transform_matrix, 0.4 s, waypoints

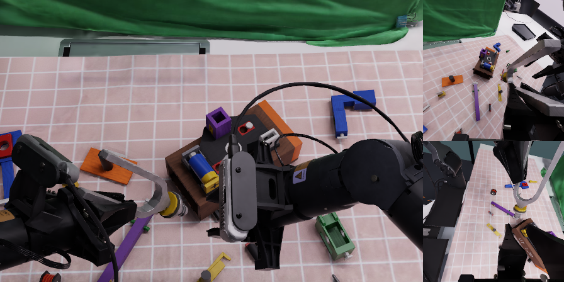R 249 12 239, 7 68 -73, 99 6 15, 38. L 251 129 260, 50 -67 -55, -62 -72 32, 14. Camera -1 14 861, 49 1 -87, 3 -100 0
right matrix: -0.146 0.987 0.069 0.249 0.730 0.060 0.681 0.012 0.668 0.150 -0.729 0.239; gripper: 0.038
left matrix: 0.610 -0.617 0.497 0.251 -0.177 -0.718 -0.673 0.129 0.772 0.322 -0.548 0.260; gripper: 0.014

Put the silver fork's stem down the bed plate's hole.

right matrix: -0.123 0.992 0.026 0.230 0.749 0.075 0.658 0.018 0.651 0.100 -0.753 0.177
left matrix: 0.512 -0.750 0.418 0.238 -0.388 -0.637 -0.666 0.129 0.766 0.179 -0.617 0.256; gripper: 0.000
